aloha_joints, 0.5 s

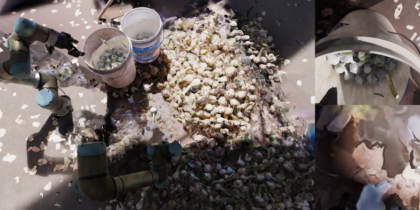R joints 66 -67 113 -136 -91 37, 545 -401 13, 0 0 -100, 86 50 0, 50. L joints 72 -126 111 -103 -83 -14, 374 361 426, 48 -2 -88, 3 100 -1, 88. Camera 448 -375 1352, 14 23 -96, 86 -52 0
[1.258, -2.203, 1.939, -1.800, -1.454, -0.249, 1.00, 1.158, -1.172, 1.965, -2.366, -1.581, 0.648, 0.58]

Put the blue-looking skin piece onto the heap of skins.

[1.258, -2.203, 1.939, -1.800, -1.454, -0.249, 1.00, 1.158, -1.168, 1.969, -2.376, -1.582, 0.648, 0.00]
